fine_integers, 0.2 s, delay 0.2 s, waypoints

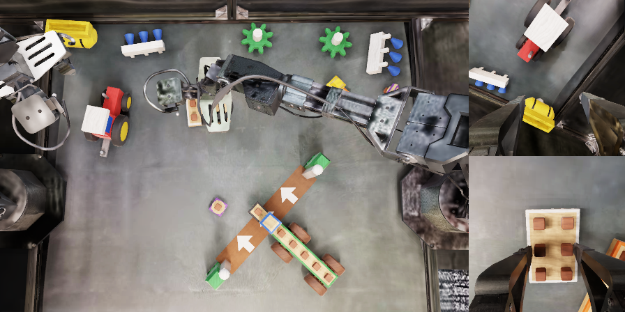R 204 57 33, -3 25 -97, 99 11 -1, 45. L 212 319 195, 3 -5 -100, -51 86 -6, 64. Camera -6 -8 861, 12 1 -99, 0 -100 -1
20393,5654,3298,-19642,-21870,-2397,4501,21177,31854,19510,-8272,30106,-929,6408

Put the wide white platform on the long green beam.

14740,5285,10190,-19567,-21858,-2620,0,21202,31912,19552,-8155,30061,-950,6490
